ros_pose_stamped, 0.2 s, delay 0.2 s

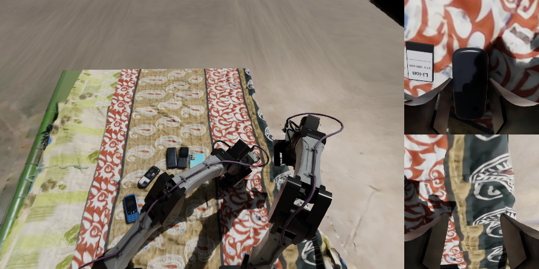R 354 -409 144, 34 -6 -94, -10 -99 2, 70. L 370 -219 21, 24 -41 -88, -87 -49 -1, 47. Camera -59 -61 881, 62 -2 -79, -2 -100 1
right_pose: {position: {x: 0.3545, y: -0.4090, z: 0.1443}, orientation: {x: 0.984, y: -0.046, z: 0.172, w: 0.020}}
right_gripper: {position: 0.0700}
left_pose: {position: {x: 0.3702, y: -0.2188, z: 0.0207}, orientation: {x: 0.835, y: -0.491, z: 0.217, w: 0.120}}
left_gripper: {position: 0.0473}

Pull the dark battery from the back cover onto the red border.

right_pose: {position: {x: 0.3447, y: -0.4062, z: 0.1454}, orientation: {x: 0.986, y: -0.044, z: 0.162, w: 0.007}}
left_pose: {position: {x: 0.3722, y: -0.2197, z: 0.0178}, orientation: {x: 0.835, y: -0.490, z: 0.219, w: 0.123}}
left_gripper: {position: 0.0034}
